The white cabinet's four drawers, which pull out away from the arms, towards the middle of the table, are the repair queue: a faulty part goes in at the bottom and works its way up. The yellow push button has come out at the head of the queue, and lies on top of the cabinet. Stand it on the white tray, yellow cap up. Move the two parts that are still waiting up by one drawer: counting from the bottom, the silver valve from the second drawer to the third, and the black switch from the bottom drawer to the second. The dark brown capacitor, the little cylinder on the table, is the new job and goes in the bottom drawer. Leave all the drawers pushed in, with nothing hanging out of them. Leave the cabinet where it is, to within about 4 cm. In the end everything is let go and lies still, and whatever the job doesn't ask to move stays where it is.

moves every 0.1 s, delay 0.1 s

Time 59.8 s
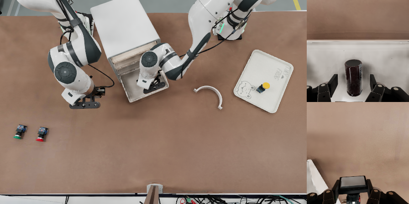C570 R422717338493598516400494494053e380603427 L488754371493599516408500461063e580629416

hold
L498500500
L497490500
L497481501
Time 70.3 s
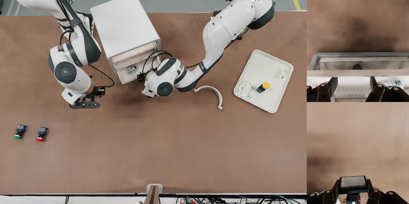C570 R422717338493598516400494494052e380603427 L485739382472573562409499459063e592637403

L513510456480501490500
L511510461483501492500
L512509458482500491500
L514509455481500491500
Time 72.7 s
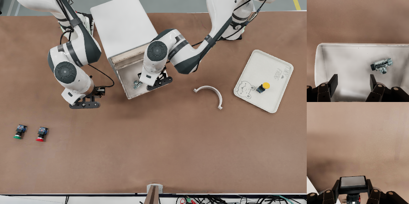C570 R422717338493598516400494494052e380603427 L492718364489597524409500460063e591618418

L496500498
L497500498
hold
hold
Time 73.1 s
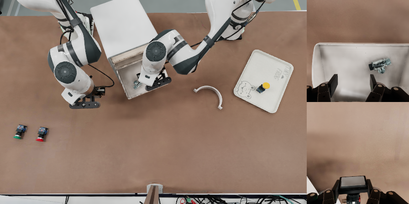C570 R422717338493598516400494494052e380603427 L491718364489597523409499460063e590619418

hold
L502499501
hold
hold
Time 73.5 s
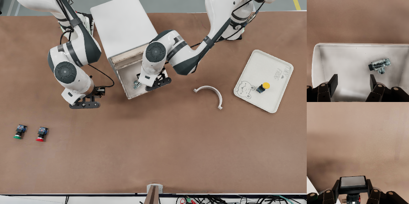C570 R422717338493598516400494494052e380603427 L491718364489597524409500460063e590619418

hold
L491505499497493497523
L480511498494487495523
L469516497492482493522
L461520497491479494509
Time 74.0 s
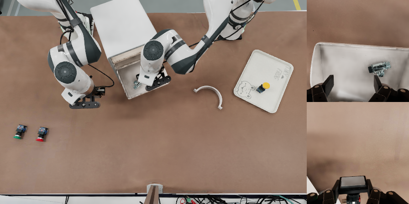C570 R422717338493598516400494494052e380603427 L491719363491597521411502455076e589620418

L457526495490478494500
L458529492490478494500
L469523490493484496500
L478525490495489499500
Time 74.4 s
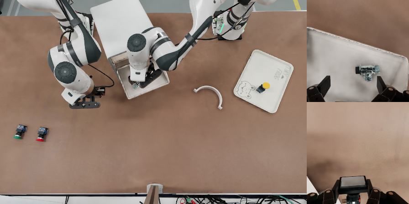C570 R422717338493598516400494494052e380603427 L479725364497600509425504434085e579626420

L487525490498494500500
L493524490498495501500
L494522491499497501500
L493518493499497501500
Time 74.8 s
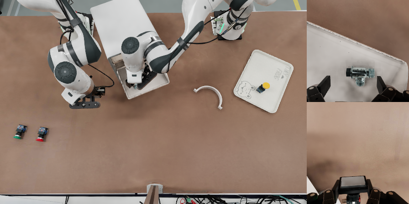C570 R422717338493598516400494494052e380603427 L476733363499600506430504429085e574631420

L493515495
L493512496
L494511496
L495511496
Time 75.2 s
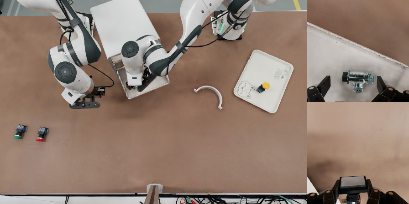C570 R422717338493598516400494494052e380603427 L475737363499600506431504428085e573634419

L495512496
L496510496
L496507497
L496505497
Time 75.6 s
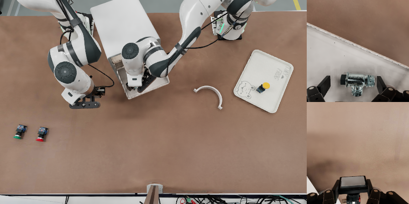C570 R422717338493598516400494494052e380603427 L475739362499600506431504428085e573635419

L496503497
L496502497
L496502497
L497502497
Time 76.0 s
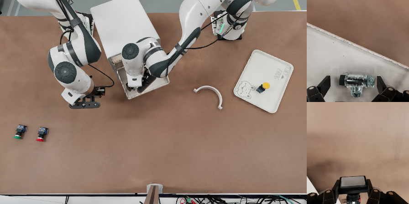C570 R422717338493598516400494494052e380603427 L475740362499600506431503428085e572636419

L498502498
L499501499
hold
hold
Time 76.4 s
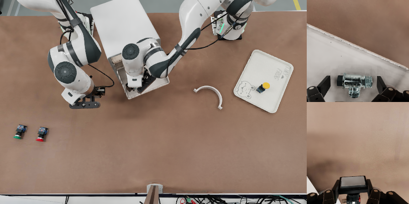C570 R422717338493598516400494494052e380603427 L474740362498600505431502428085e572636419

hold
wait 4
L500500500500500500460
L500500500500500500460
L500500500500500500460
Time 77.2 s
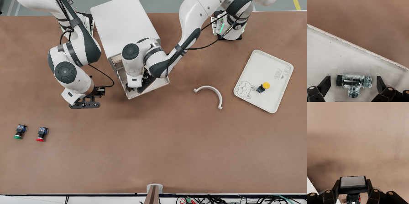C570 R422717338493598516400494494052e380603427 L474740361498600505431502428077e572636419

L500500500500500500460
L501501501500500500460
L501500501500500500460
L501500501500500500460
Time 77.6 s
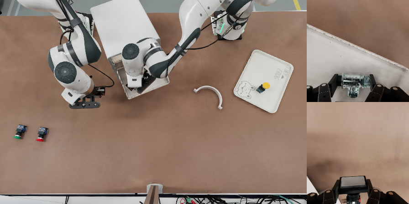C570 R422717338493598516400494494052e380603427 L474740361498600505431502428061e572636419

L501500501
L501500501
L501500501
L501500501
L501500501
L501500501
L501500501
L501500501
L501486499
L502471498
L502456497
L503455498
R508500504500499500490 L509450500
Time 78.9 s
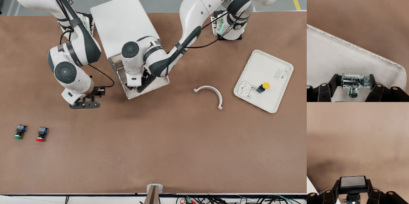C570 R422717338493598516400494494052e380603427 L474735360497600504431501427061e573634419

R515500507500497500490 L513449504
R522500509500496500490 L517449506
R532501513500495500490 L529456512
R539501515500494501490 L539465519
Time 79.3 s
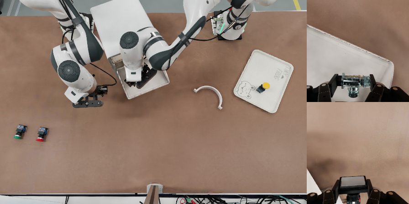C570 R426717339493598516401495491052e381603428 L475722359498600502431500427061e576628421

R539501515500494501490 L543474523504501500490
R541501514500494501490 L547480527504501501490
R542502513500494501490 L548483529504501502490
R543502511500493501490 L550485531503501502490
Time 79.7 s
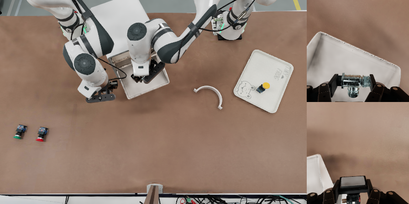C570 R437717346493598516402495483052e384603429 L486716362500600502432501427061e583618425

R535503506500495501490 L542486527503501502490
R537504506500495502490 L543485528503502502490
R540506506500495502490 L543484528503502503490
R545507507501494502490 L546484529503502503490
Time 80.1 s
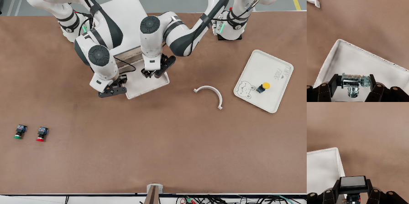C570 R448716351492599514403495476052e386603430 L498714368501600502432502427061e591609431

R539508505501495502490 L539485525503502503490
R540509506502495502490 L541485525503501503490
R541509506502495502490 L541484525502501503490
R545509508502494502490 L544484526502501504490
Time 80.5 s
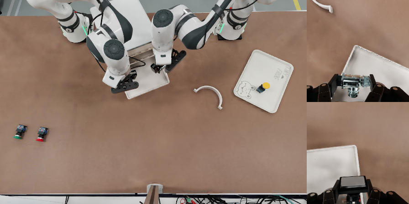C570 R459716355491599513405495469052e390604430 L509712373501600503432503427061e599602438

R539508505501495502490 L537485523502502504490
R536515505501496502490 L537484523502502504490
R533521504501496502490 L536484522502501503490
R525533501502498502490 L539484523501501503490
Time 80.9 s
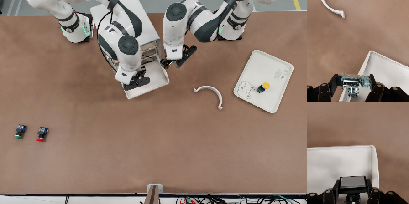C570 R470717360490599512407495463052e394607428 L520709378501600504432503427061e606597446

R520544498 L543483524501501503490
R515546495501500502490 L541484523501501504490
R512547493 L540483522501501504490
R510542493 L537484519501501504490
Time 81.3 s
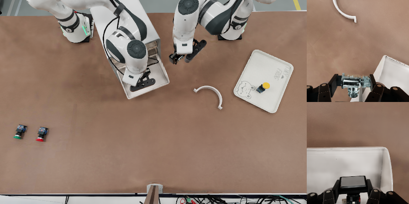C570 R474727362489598513408495460052e398611425 L531707384501600504432504427061e612593454

R509532493 L528486516501501504490
R508523493 L524487514501501504490
R507516493 L519488513501501504490
R507513493 L517489511501501504490
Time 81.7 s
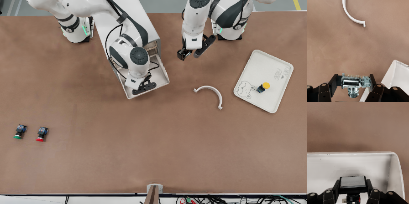C570 R474735362488598514408495460052e400614422 L540705388502600504432504427061e618591462

R507512493 L514489510502501504490
R506512493 L512489509502501505490
R506512493 L509489508502501505490
R506512493 L508489508502501504490
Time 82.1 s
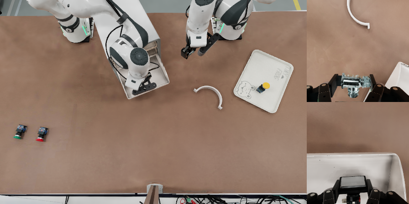C570 R474736361489598514408495460052e400615422 L544705389501600504432503427061e620591466

R506511493 L508489508501501504490
R506510493 L509489508502501504490
R506510493 L508489507502501504490
R506509493 L505489506502501504490
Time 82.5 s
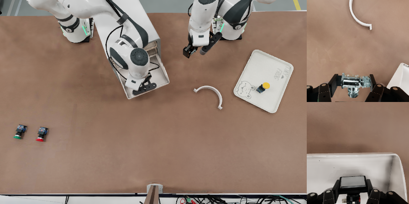C570 R474736361489598514408495460052e400615422 L546705390501600503432503427061e622591468

R506509494 L503490506502501504490
R504507496 L501490506502502504490
R502504498 L501490505502502504490
L500490505502501504490
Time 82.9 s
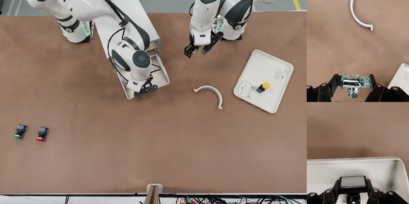C570 R476738360488598513408494461052e402617420 L547704391501600503432503427061e623591469

R498501501 L501491504501501503490
R497501502 L502494503
R497501502 L502497502
R497501502
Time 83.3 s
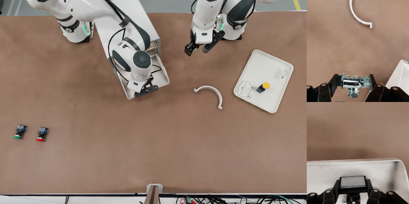C570 R477738359488598513408494461052e402618420 L547702392498600504431501428061e624591471

R497501502
R497501502 L499502500
R497501502 L498501499
R497501502 L498501499
R497501502 L498501499
R498501502 L498501499
R498501502 L498501499
R498501502 L498501499
R498501502 L498501499
R498501501 L498501499
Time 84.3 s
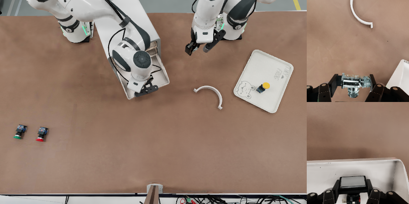C570 R476738359488598513408494461052e402618420 L548702392498600504431501428061e624591472

R498501501 L498501499
R498501501 L498501499
R498501501 L498501499
R498501501 L498501499
R498501501 L498500499
R498501501 L498500498
R498501501 L498499499
R498501501
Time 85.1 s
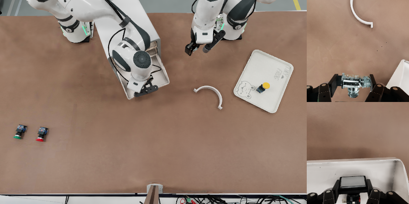C570 R476738359488598513408494461052e402618420 L547702392498600505431502428061e624591472

R499501501
R499501501
R499501501
R499501501500500500521
R499501501500500500521
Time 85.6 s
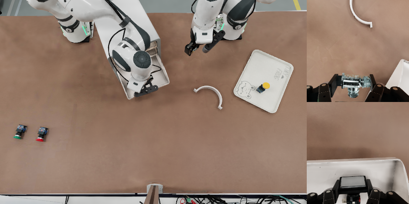C570 R476738359488598513408494461052e402618420 L547702392497600505431502428061e624591471

R499501501500500500521
R499500501500500500518
R501498500500500499505
R502495499
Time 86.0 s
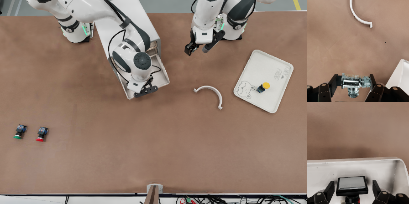C570 R475740360487598514408493461073e402618420 L547702392497600505431502428061e624591471

R502494499
R502494499
R502494499
R501495499
R501495500
R500497501
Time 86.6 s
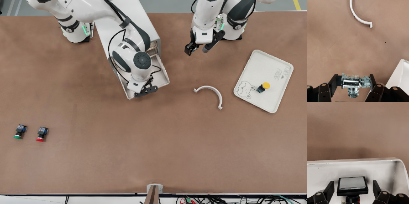C570 R476739359487598514408494461074e402618420 L547702392497600505431502428061e624591471

R500489501
R499481502
R502475494
R505471488503500499500
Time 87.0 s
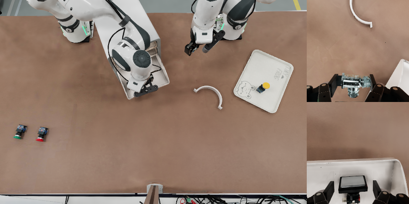C570 R476736359488599512408494462074e402617420 L547702392497600505431502428061e624591471

R510483476506500499500
R515497466508500498500
R520512459510499497500
R521521464510499497500
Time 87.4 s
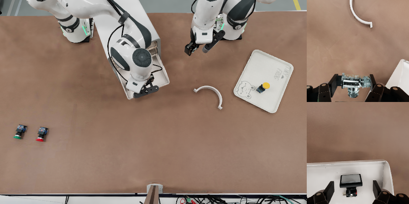C570 R477727353488598513408494462074e402618419 L547702392497600505431502428061e624591471

R520532469509499497500
R519538475508499498500
R515537485507499498500
R511535493506499498500
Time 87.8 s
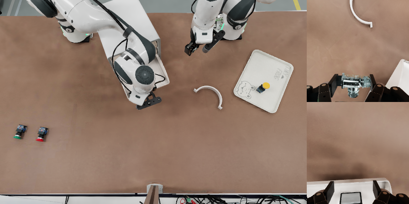C570 R481734344489598518408497462074e406630412 L547702392497600505431502428061e624591471

R508530499505499498500
R506525504505499499500
R500517517509499500500
R495511530512499502500
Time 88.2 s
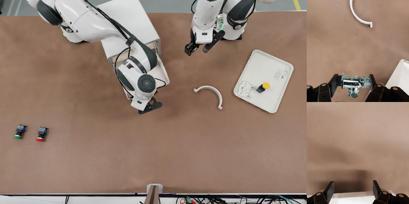C570 R481741343489597521407497462074e408636409 L547702392497600505431502428061e624591471

R490508542516499503500
R491506538514498503500
R489505543516498503500
R486503548517499504500
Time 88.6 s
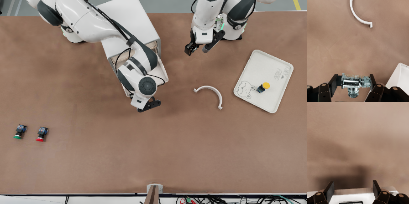C570 R478742351485594531407497462074e408637409 L547702392497600505431502428061e624591471

R483501554519499504500
R486500547516499503500
R484499549515499502500
R482497551514500502500
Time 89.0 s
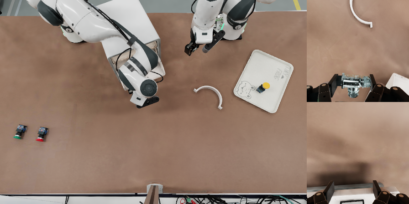C570 R474743362479588542408497462074e408636409 L547702392497600505431502428061e624591471

R479495556515500502500
R481495549512500502500
R482494547511500501500
R482494545509500501500
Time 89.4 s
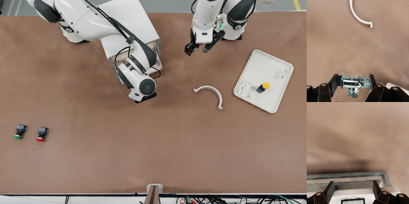C570 R471743372477584550408498462074e407633410 L547702392497600505431502428061e624591471

R484495542508500500500
R485496538506500500500
R487497534505500499500
R488498532505501499500
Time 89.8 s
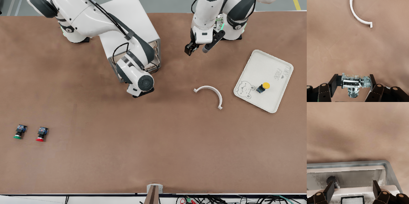C570 R466742382474580554408497461074e405628412 L547702392498600505431502428061e624591471

R491498527504501498500
R493498522504501498500
R498494510503501498500
R501491502504501499500
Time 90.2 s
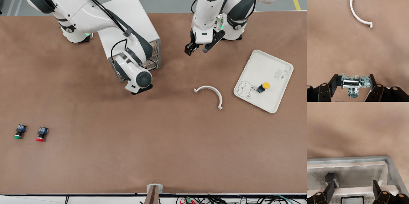C570 R465742385475580554408498461074e403625414 L547702392498600505431502428061e624591471

R505482494505500499500
R509474485506500499500
R509453487510501501500
R509438491514501503500
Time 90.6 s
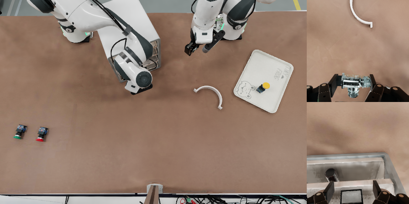C570 R465736383474579555408497460074e403625414 L547702392498600505431502428061e624591471

R508434496517501503500
R510437498518502503500
R511463498513502502500
R511486498509503501500
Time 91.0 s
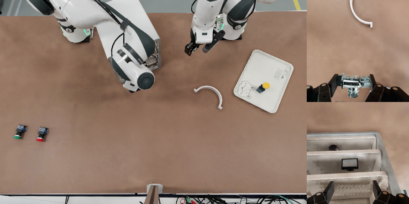C570 R464714382470571563409497459074e404626413 L547702392498600505431502428061e624591471

R511503500507502500500
R510508503506502500500
R509507504505502500500
R509505504505502499500
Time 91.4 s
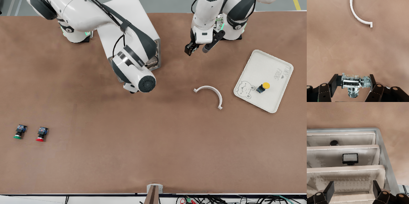C570 R465712381469569566409498460074e405630411 L547702392498600505431502428061e624591471

R507502502504502499500
R505501500
R502500499
hold
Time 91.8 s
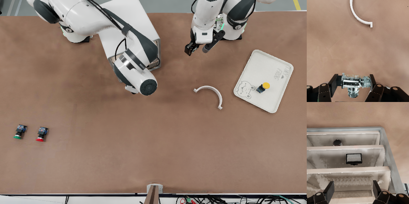C570 R467713382470566569408500461074e406633409 L547702392498600505431502428061e624591471

hold
R499498501
hold
hold
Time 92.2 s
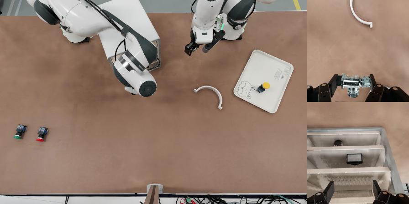C570 R467713382471566569408501461074e406634409 L547702392498600504431502428061e624591472

hold
hold
hold
hold
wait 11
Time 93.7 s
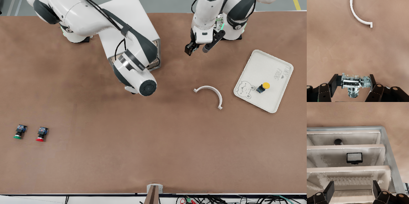C570 R467713382471566569408500461074e406634409 L547702392498600504431502428061e624591472

R500502499
R500502498
R497505506502500501500
R494508513505500503500
R491510519508500504500
R490510523510501504500
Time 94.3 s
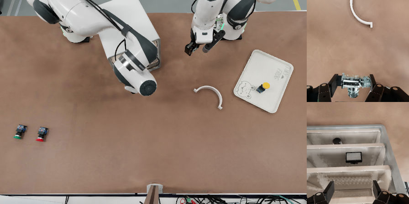C570 R466714384470564571408500461074e406633409 L547702392498600504431502428061e624591472

R491509522509501503500
R492509520506501502500
R493507518504501501500
R494506517
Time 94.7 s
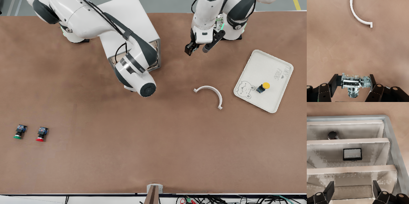C570 R463717390467558575408499461074e405633409 L547702392498600504431502428061e624591472

R496504514
R497503511
R498504508
R499506505
